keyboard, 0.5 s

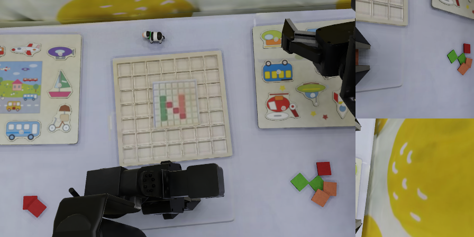R 221 621 311, -14 59 80, 98 -1 18, 107. L 23 795 52, 49 87 3, 6 0 -100, 24. Camera 837, 0 97 23, 100 0 0

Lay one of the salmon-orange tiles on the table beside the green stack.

L> d12 r1 e1 x7
